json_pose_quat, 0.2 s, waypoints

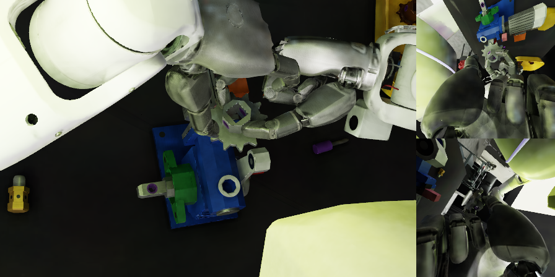R 366 9 261, -58 72 -39, -81 -54 21, 27, tips -47 -80 197, -44 -115 198, -22 -77 100, -1 -79 92, 17 -86 81. L 371 23 302, -9 -24 -97, 58 -80 15, 73, tips -56 58 199, -56 143 200, -21 76 100, 0 78 94, 19 84 83. Camera 140 211 900, 29 -24 -93, -3 -97 24
{"right": {"position": [0.366, 0.009, 0.261], "rotation": [0.180, -0.705, 0.444, 0.523], "gripper": 0.027, "thumb": [-0.047, -0.080, 0.197], "index": [-0.044, -0.115, 0.198], "middle": [-0.022, -0.077, 0.100], "ring": [-0.001, -0.079, 0.092], "little": [0.017, -0.086, 0.081]}, "left": {"position": [0.371, 0.023, 0.302], "rotation": [0.102, 0.946, 0.297, -0.078], "gripper": 0.073, "thumb": [-0.056, 0.058, 0.199], "index": [-0.056, 0.143, 0.200], "middle": [-0.021, 0.076, 0.100], "ring": [0.000, 0.078, 0.094], "little": [0.019, 0.084, 0.083]}}

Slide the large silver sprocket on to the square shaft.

{"right": {"position": [0.366, 0.009, 0.260], "rotation": [0.181, -0.703, 0.445, 0.524], "gripper": 0.000, "thumb": [-0.047, -0.079, 0.198], "index": [-0.043, -0.114, 0.198]}, "left": {"position": [0.370, 0.019, 0.287], "rotation": [0.104, 0.946, 0.299, -0.077], "gripper": 0.046, "thumb": [-0.050, 0.071, 0.198], "index": [-0.049, 0.129, 0.200], "middle": [-0.020, 0.076, 0.100]}}
